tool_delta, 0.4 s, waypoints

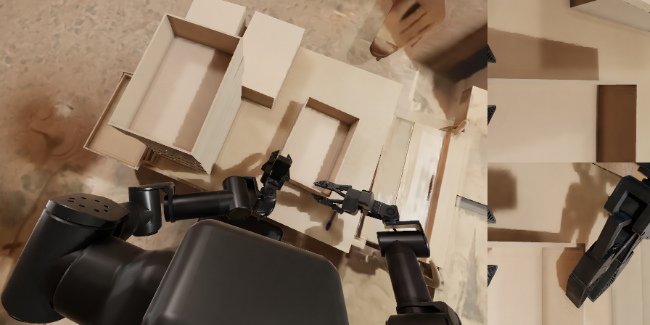R 272 865 66, -77 52 36, 43 0 90, 34. L 152 868 197, 34 62 71, 90 -1 -43, 34. Camera 951, 0 98 19, 100 0 0

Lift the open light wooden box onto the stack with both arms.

R489500522500500500501 L481497512500500500501
